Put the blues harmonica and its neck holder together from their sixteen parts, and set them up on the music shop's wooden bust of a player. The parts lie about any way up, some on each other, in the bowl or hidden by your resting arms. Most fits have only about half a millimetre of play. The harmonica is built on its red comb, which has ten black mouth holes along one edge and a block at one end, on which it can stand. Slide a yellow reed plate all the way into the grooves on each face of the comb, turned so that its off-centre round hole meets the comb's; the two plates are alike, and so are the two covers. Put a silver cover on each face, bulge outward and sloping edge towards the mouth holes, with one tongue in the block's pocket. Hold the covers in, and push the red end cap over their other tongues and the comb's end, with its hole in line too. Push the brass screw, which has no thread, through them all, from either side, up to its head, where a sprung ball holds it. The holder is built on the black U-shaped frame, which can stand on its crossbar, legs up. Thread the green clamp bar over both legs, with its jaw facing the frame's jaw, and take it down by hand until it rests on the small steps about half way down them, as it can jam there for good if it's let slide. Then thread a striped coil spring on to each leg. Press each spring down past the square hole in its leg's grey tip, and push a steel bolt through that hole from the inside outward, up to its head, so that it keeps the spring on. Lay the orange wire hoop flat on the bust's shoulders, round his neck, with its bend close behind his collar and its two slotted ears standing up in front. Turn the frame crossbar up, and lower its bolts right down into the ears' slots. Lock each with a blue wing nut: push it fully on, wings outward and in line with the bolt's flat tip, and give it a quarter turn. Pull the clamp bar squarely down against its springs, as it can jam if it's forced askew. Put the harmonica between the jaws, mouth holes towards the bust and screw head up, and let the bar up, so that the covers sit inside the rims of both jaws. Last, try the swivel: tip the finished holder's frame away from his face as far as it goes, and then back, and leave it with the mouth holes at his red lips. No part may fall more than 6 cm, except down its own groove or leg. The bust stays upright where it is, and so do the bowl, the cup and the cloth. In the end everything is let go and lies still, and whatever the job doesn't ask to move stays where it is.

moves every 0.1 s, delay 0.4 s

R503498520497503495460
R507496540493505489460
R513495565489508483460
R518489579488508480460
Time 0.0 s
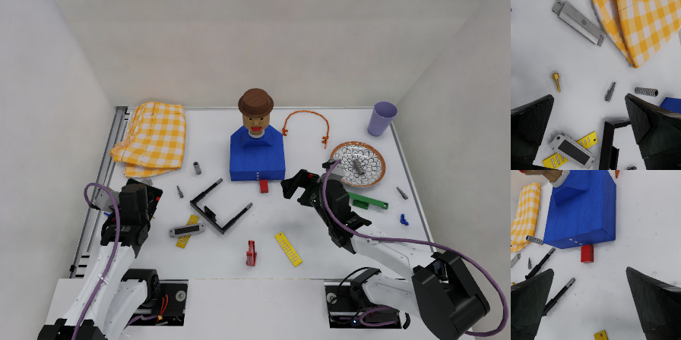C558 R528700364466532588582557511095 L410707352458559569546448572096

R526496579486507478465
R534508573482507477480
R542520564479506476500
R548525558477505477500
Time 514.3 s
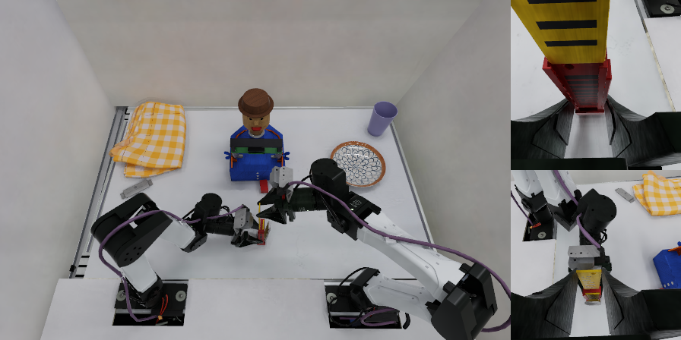C558 R498673330403524504505502600030 L502720329597525494494501400040

R500498501
R499498501
R499498500
R499498501
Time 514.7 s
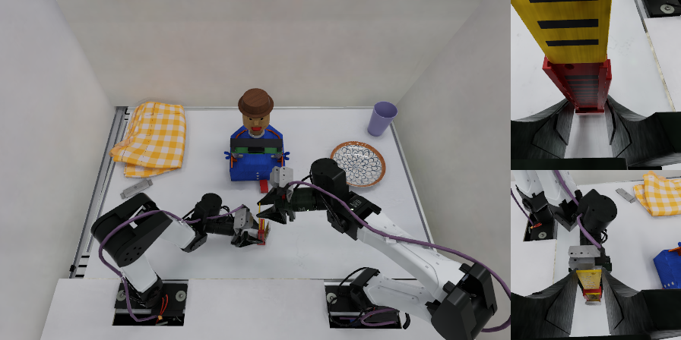C558 R498672330403524504505502600030 L502720329597525494494501400040

R500498500
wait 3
R499499501
R499501501
R499502501
R499504501
R499506501
R500508500
R500509500
R501511499
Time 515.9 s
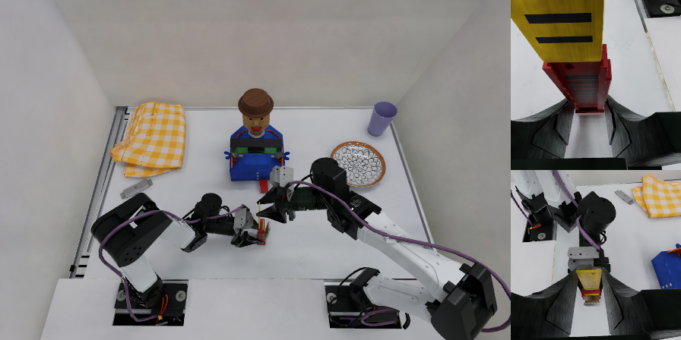C558 R497672330403523504505501600030 L502720329597525494494501400040

R501512499
R501513498
R501513498
R501514498497500498490
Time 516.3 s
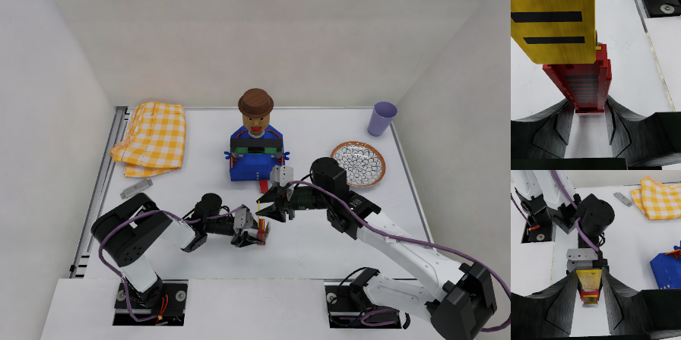C558 R497671330403522505505500600030 L502720329597525494494501400040

R502514498497500498490
R502514498497500498490
R502514498497500498490
R502512498497500498490
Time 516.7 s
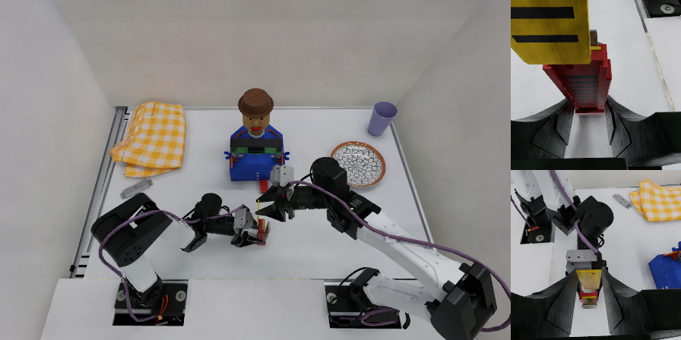C558 R497671331402521505505499600030 L502720329597525494494501400040

R501506499
R501506499
R501506499
R501505499
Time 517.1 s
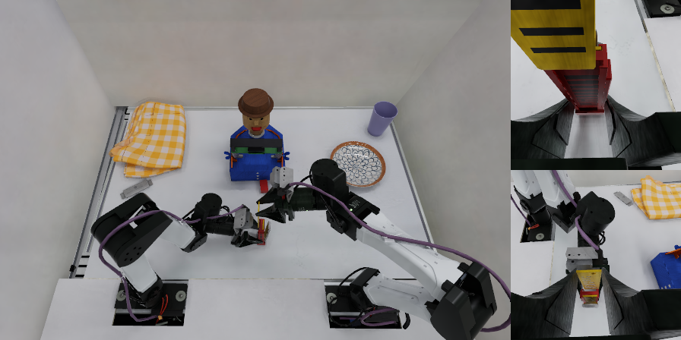C558 R497673330402522504504499600030 L502720329597525494494501400040

R501504499
R501504499
R501504500
R501504500
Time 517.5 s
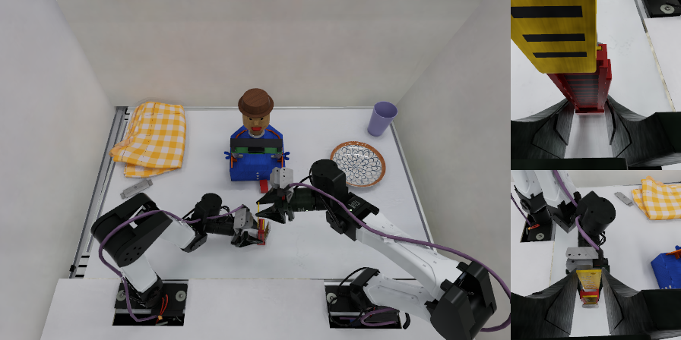C558 R497673330402521504504499600030 L502720329597525494494501400040

R501504499
R501504499
R501504499
R501503500
R501503499
R501503499
R501503499
R501503499
R501502499
R501502499
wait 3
R499497501
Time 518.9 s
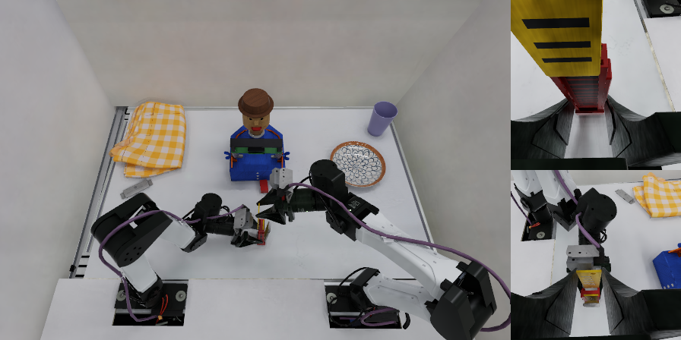C558 R497674330403523504504501600030 L502720329597525494494501400040

R499497501
R499496501
R499499500500500499490
R499502498499500498490
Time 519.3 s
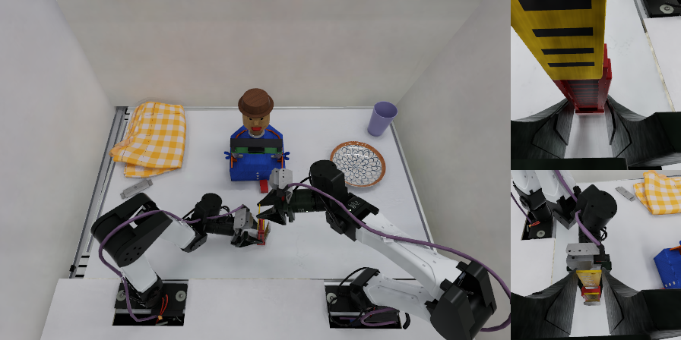C558 R497675330403524504505502600030 L502720329597525494494501400040

R499499498499500496490
R499495498500500494490
R496488498501500495490
R493478498504498497490
R496478500505499500490
R499479503506499501490
R500481505507500503490
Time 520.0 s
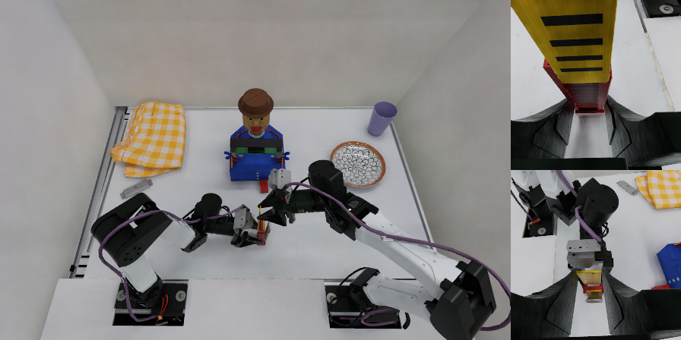C558 R498676329404528504505505600030 L502720329597525494494501400040

R501482505507500503490
R500484504506500503490
R500486503506499503490
R500486503506499503490
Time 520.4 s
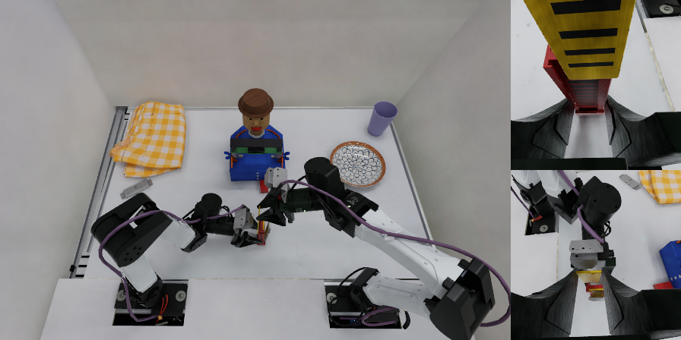C558 R497675329405531503505506600030 L502720329597525494494501400040

R500486503506499503490
R500486503506500503490
R500486503506500503490
R500486503506500503490
R500487503505500503490
R499488504505500503490
R499490504503500502490
R498492503502500502490
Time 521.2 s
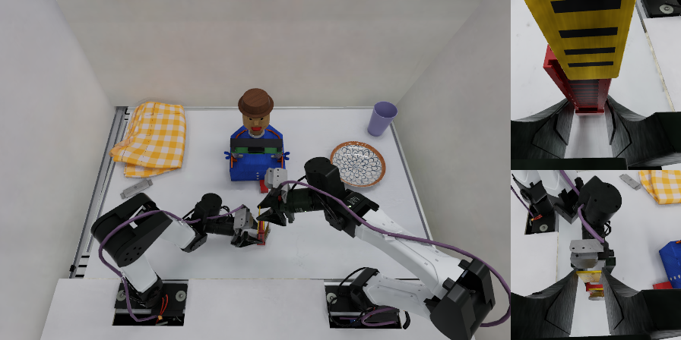C558 R498675328405531503505505600030 L502720329597525494494501400040

R497494501
R497497500
R497498499
R498498500
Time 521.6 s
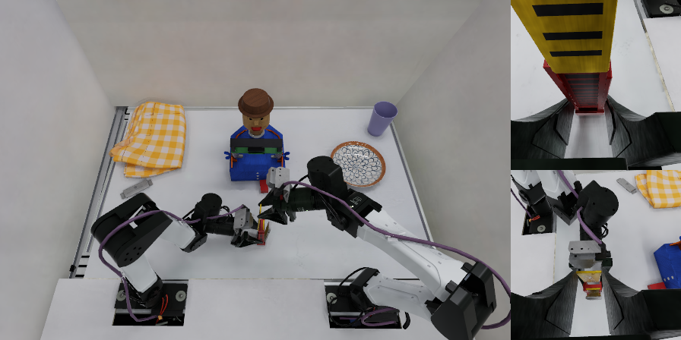C558 R498673329405530504505502600030 L502720329597525494494501400040

R498498500
R498498501
R498499500
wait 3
R500502500
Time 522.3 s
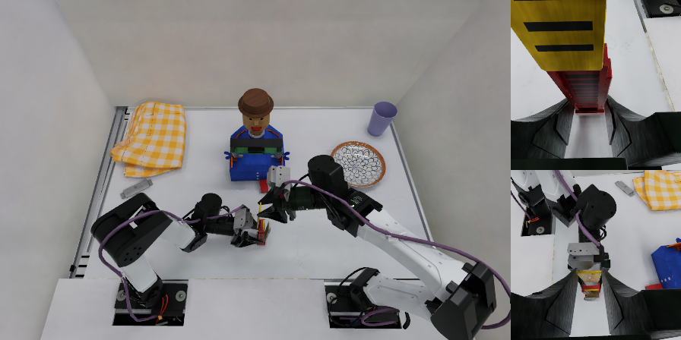C558 R498672330405529505505501600030 L502720329597525494494501400040

R500502499
R500502499
R500502499
R500502500
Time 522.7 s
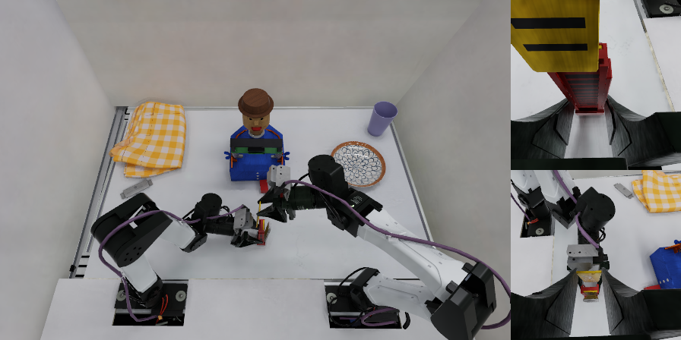C558 R498671330404529505505500600030 L502720329597525494494501400040

R500502500
R503502499
R505502499500498499490
R507502498
R508502496500497499490
R507502496
R506501495
R504500495
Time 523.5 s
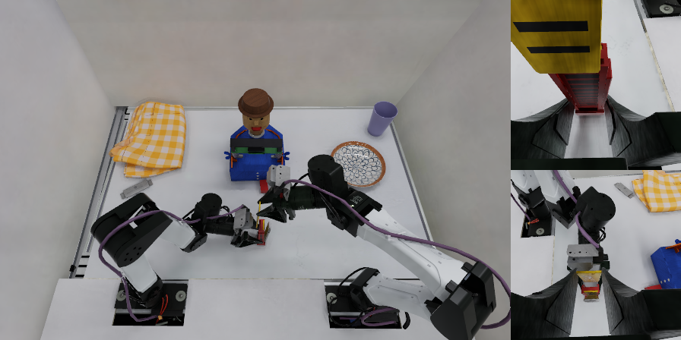C558 R498672330404529505505501600030 L502720329597525494494501400040

R504500496
R504500496
R504500497
R504500497
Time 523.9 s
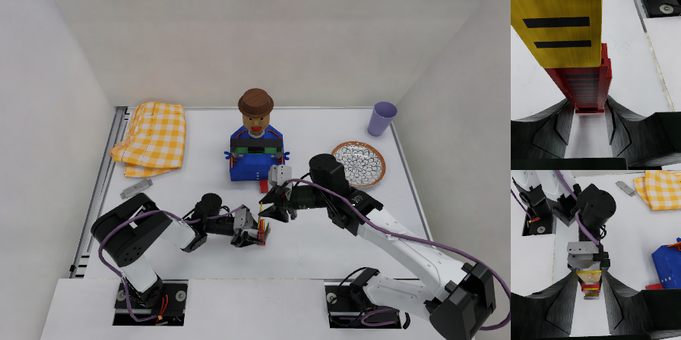C558 R499672330404529504504502600030 L502720329597525494494501400040

R502500498
R501500498
hold
hold
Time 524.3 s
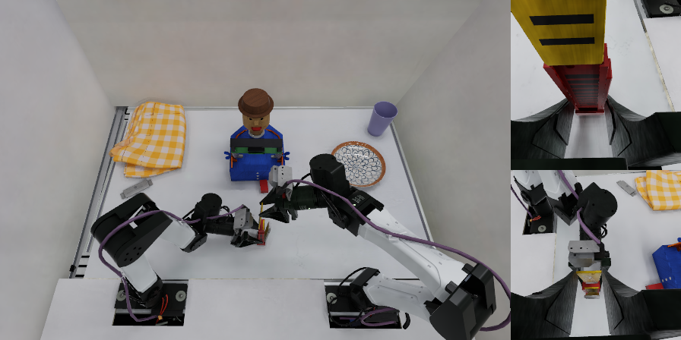C558 R499672330404529503504501600030 L502720329597525494494501400040

hold
hold
R499500501
R499500503
